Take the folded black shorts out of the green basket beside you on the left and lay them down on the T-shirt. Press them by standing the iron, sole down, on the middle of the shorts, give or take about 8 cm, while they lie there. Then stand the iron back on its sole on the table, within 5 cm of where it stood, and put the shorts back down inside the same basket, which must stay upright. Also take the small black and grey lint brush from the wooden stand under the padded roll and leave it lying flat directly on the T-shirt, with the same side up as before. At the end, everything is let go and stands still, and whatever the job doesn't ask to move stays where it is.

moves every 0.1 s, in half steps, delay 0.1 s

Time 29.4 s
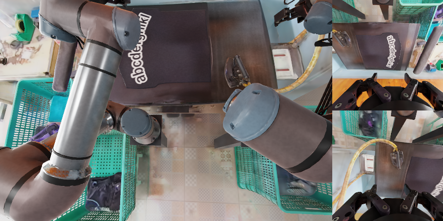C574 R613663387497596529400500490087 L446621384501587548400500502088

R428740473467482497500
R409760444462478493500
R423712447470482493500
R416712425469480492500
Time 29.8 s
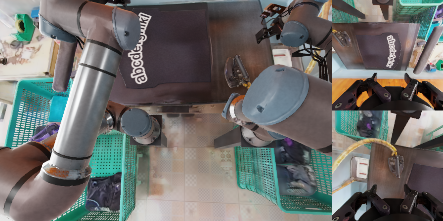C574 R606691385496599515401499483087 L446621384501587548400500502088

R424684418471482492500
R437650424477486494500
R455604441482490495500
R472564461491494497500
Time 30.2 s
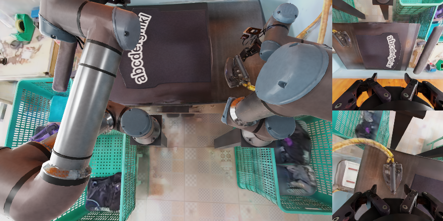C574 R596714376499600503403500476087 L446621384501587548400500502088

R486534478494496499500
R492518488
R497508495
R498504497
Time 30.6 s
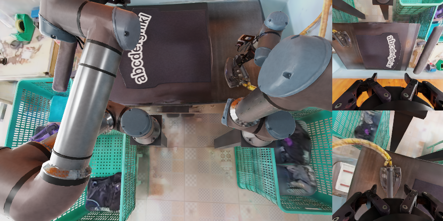C574 R594720373500600500403500474087 L446621384501587548400500502088

hold
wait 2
L494504502500498500500
L476514503500490500500
L448532507497478499500
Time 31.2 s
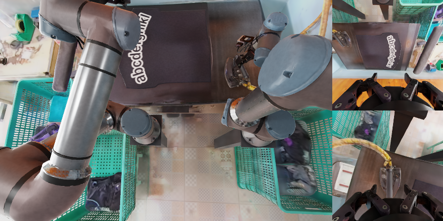C574 R594720372500600500404500474087 L445621384501587548400500502088

L411554510496462498500
L372578508495446496500
L332602498495430496500
L296624482495416496500
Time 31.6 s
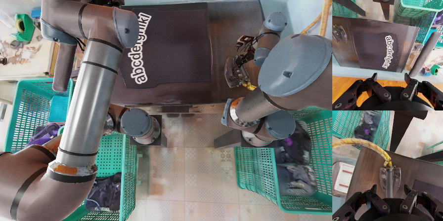C574 R594720372500600500404500474087 L436627385495588547401501488088

L264644455492404495500
L310618456495424496500
L293630426494416494500
L280642392494408494500
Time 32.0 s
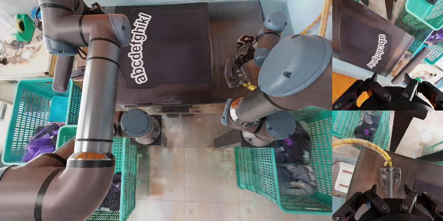C574 R594720372500600500404500474087 L412642382481589541411502455088

L324614404495424496500
L305632364495412496500
L359598391498436497500
L340620348498420497500
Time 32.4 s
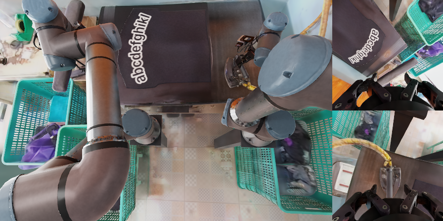C574 R594720372500600500404500474087 L388657371471591530431502428088

L332638299497408495500
L365614327498422497500
L367630281498410497500
L409596333498434497500
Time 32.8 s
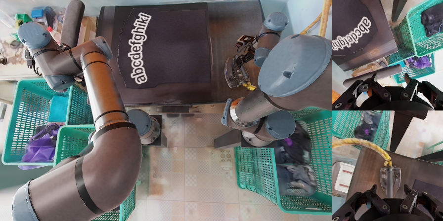C574 R594720372500600500404500474087 L369671351464591518459502409088

L412612290498422497500
L425624251498412497500
L444602291498426497500
L462610260498418497500
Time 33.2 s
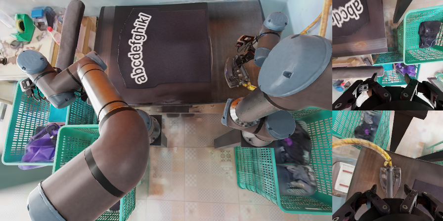C574 R594720372500600500404500474087 L358684327461592505490502400088

L486612245499414498500
L497588295499432498500
L515590283499428498500
L535588288499428498500
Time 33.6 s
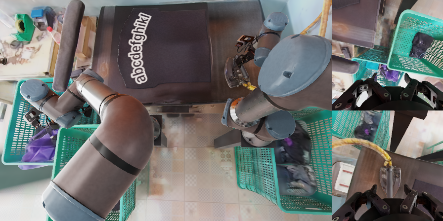C574 R594720372500600500404500474087 L354697299463592492523501403088

L549586288499428498500
L559580303499432498500
L559566333499442498500
L550548378499456498500
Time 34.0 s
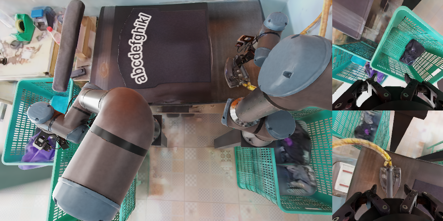C574 R594720372500600500404500474087 L359707274467593482550500413088

L535530421500472500500
L522518453500484500500
L511510476500492500500
L507504488
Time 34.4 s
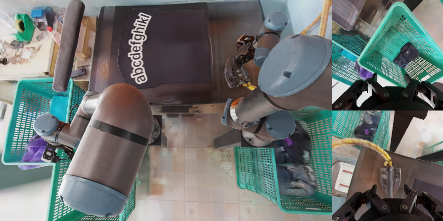C574 R594720372500600500404500474087 L364711263471593477562500421088

L503502493
hold
hold
hold
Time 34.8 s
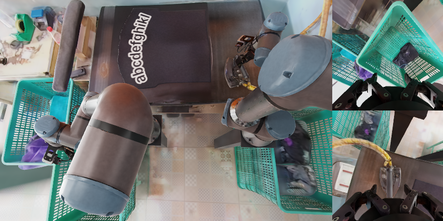C574 R594720372500600500404500474087 L364712261471593477563500422088

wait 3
L496502500
L487506499
L473514496
L456522488
L438536481502500499500
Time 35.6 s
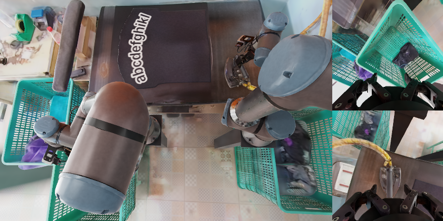C574 R594720372500600500404500474087 L363713261471593476563500422088

L423554469
L411574457
L402598444502500496500
L400622429
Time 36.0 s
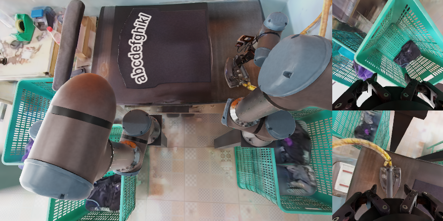C574 R594720372500600500404500474087 L355718258472593477563500422088

L404646414
L413672399
L429694386502502499500
L452712377
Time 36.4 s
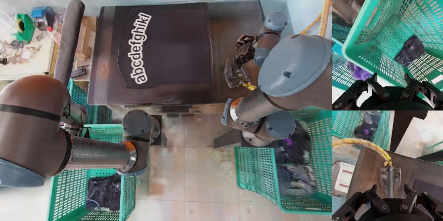C574 R594720372500600500404500474087 L343735248473594477563499422088

L474726371
L491676401
L511680403
L529682405501502502500
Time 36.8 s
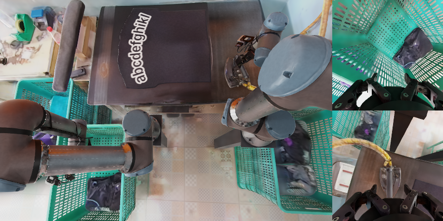C574 R594720372500600500404500474087 L338759234473594478562500422088

L545692404
L562694408
L570682417
L574662431498502501500
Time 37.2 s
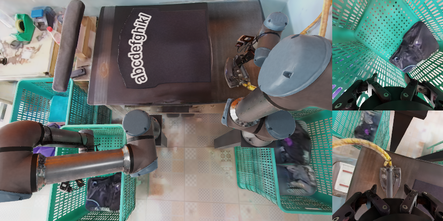C574 R594720372500600500404500474087 L343781223472594478562500421088

L568632447
L553596464
L535562477
L521536489
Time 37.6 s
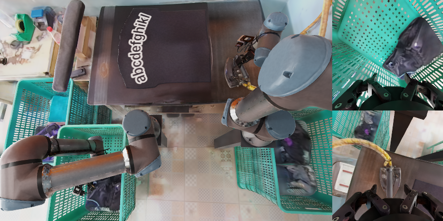C574 R594720372500600500404500474087 L351798216472593478561500421088

L510518494
L505508497
L502504499
hold
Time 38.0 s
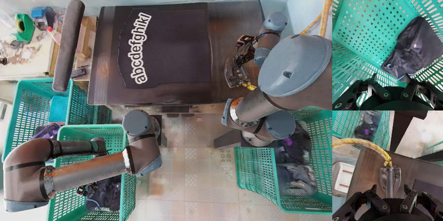C574 R594720372500600500404500474087 L353801214472593478561500421088

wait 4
L493510497499500503492
L488520493498500504492
L484528489496500505492
L481534486496500505490
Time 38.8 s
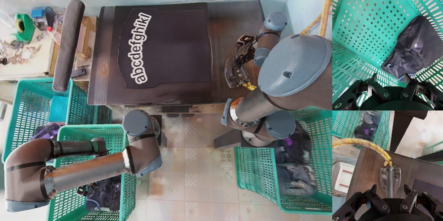C574 R594720372500600500404500474087 L352802214471593478561500421085

L484530486
L481532486496500505487
L481534486496500505487
L480538484494502506488
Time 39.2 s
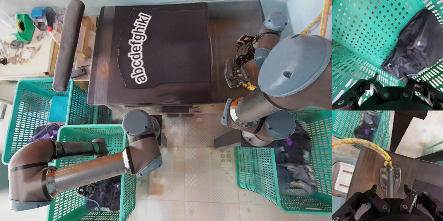C574 R594720372500600500404500474087 L350806213469592476561500421078

L480540484494502506488
L479540482494502506500
L478540484494500506500
L478540484494500506500
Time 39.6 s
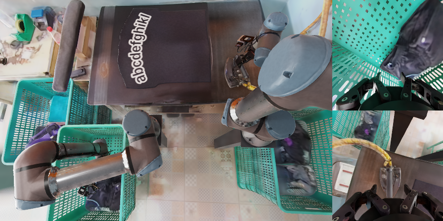C574 R594720372500600500404500474087 L347811211467591475561500420066

L478542484494500506487
L478542484495500508487
L478542484495500508487
L478542484495500508490
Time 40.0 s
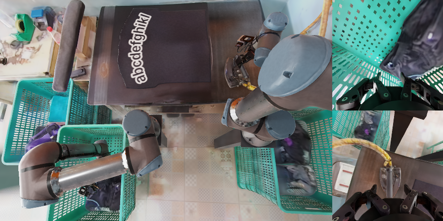C574 R594720372500600500404500474087 L345816209464589473561500420062

L479542482494500506495
L479542482494500506500
L479540482496502505500
L484532486
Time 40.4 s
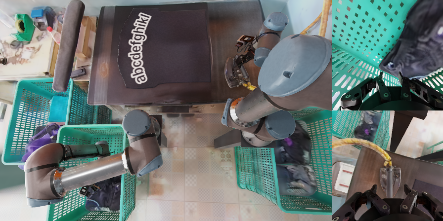C574 R594720372500600500404500474087 L342821207462588471560500420053

L482532488496500505492
L482532488496500505492
L481536486496500505492
L480538484496500505490
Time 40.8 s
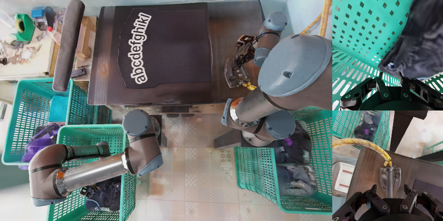C574 R594720372500600500404500474087 L340825205460587470560500420050

L481534486496500505500
L482532488
L485530488
L486526490
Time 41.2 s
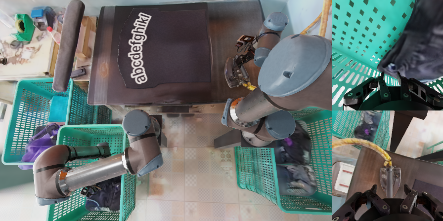C574 R594720372500600500404500474087 L337829204458585469560500420044

L488524489
L493520493
L497514495
L498508497500500500460
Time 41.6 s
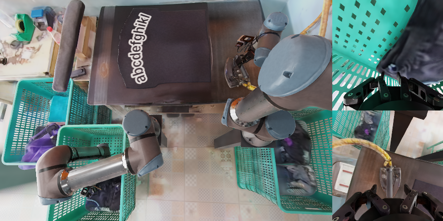C574 R594720372500600500404500474087 L336832203458585468560500420043

L500506500500500500460
L502504499500500500460
hold
L501502502500500500468
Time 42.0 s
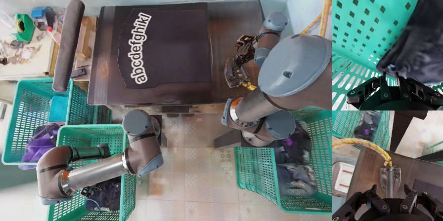C574 R594720372500600500404500474087 L335832202457585468560500420025

L501500502500500500482
L501500502500500500491
L501500502500500500491
L500500500500500500491
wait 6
L500488500
L500476500
L500464500
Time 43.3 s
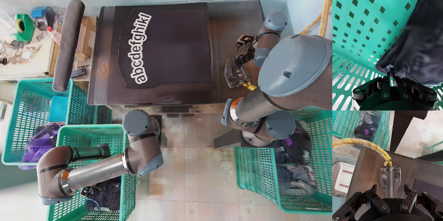C574 R594720372500600500404500474087 L336832202457585468560500420009

L497462499
L496458500
L494456499
L494452499
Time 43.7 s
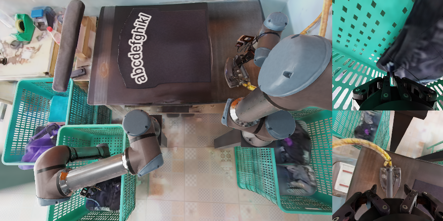C574 R594720372500600500404500474087 L336829202458585468560500420009

L494448499
L494446499
L494452499
L494452499
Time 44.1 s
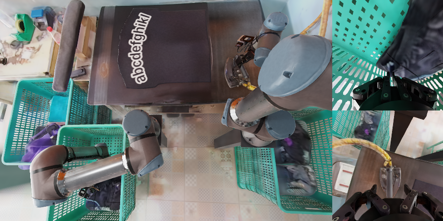C574 R594720372500600500404500474087 L336824203458585468560500420009

L494450499
L496448498
L496456498
L496468498
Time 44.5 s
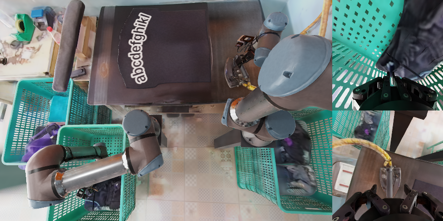C574 R594720372500600500404500474087 L336818203458585468560500420009

L496478498
L496486498
L495490496
L496494498
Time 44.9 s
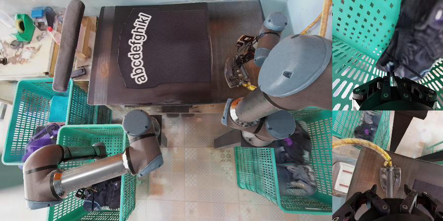C574 R594720372500600500404500474087 L336816203458585468560500420009

L496496498
hold
hold
hold
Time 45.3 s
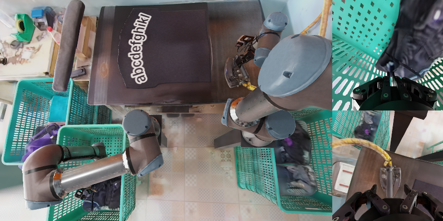C574 R594720372500600500404500474087 L336815202457585468560500420009

hold
L502490499
L507458500
L518410503
L535356506
L557306511
L580268517
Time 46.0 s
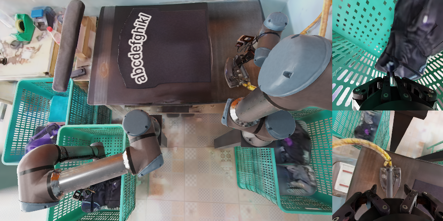C574 R594720372500600500404500474087 L337806202458585468560500420009

L570310517
L591300523
L609298530
L630292535
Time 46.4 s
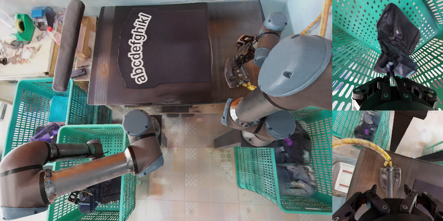C574 R594720372500600500404500474087 L346781204458585468560500420009

L639300539
L634326538
L608370531
L573416522
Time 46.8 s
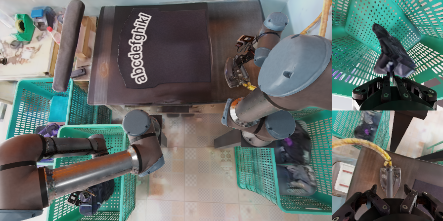C574 R594720372500600500404500474087 L361757208458585468560500420009

L545452514
L523474506
L512488504
L506494501
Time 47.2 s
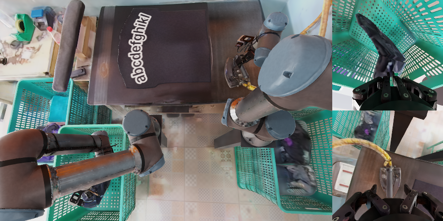C574 R594720372500600500404500474087 L368749210457585468560500420009

L503496501
hold
hold
hold
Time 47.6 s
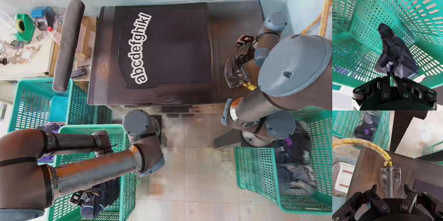C574 R594720372500600500404500474087 L369749210457585468560500420009

L496500500
L490494499499504498491
L482484497501506497491
L471472495501510497491
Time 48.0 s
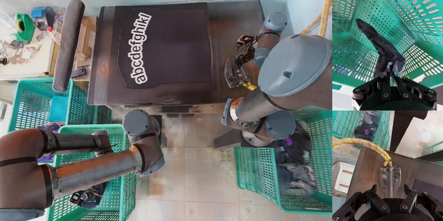C574 R594720372500600500404500474087 L369748210457585468560500420009

L458456494501514497491
L449438490502518496491
L441420490502520496491
L439400490502524496491
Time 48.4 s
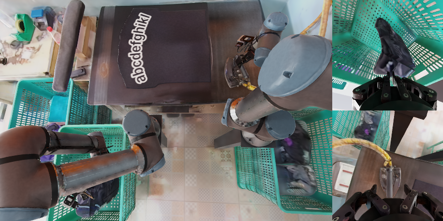C574 R594720372500600500404500474087 L364744210457585471556500417009

L439378490502526496491
L441358490501530497491
L451336494501532497491
L460318497502532499491
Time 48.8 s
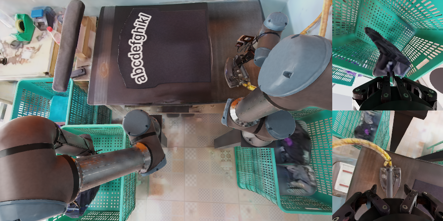C574 R594720372500600500404500474087 L357730208455586476546500411009

L476300503502534499491
L492288510502534499491
L512280519500534500491
L529276527500534500491
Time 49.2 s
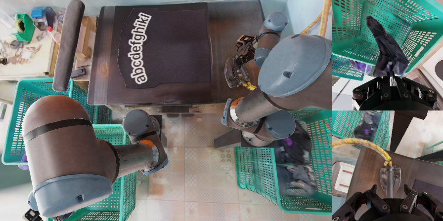C574 R594720372500600500404500474087 L353707209453587483534500406009

L547276536499534503491
L561282544499532503491
L575294549499530503491
L583310556499528503491
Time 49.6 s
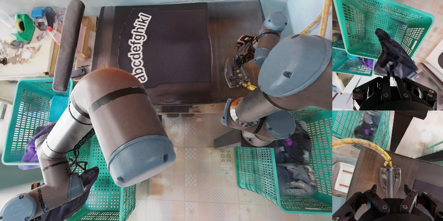C574 R594720372500600500404500474087 L357681212450586490520500402009

L586328556499526503491
L586350556499522503491
L578376552499520503491
L569402544499516503491
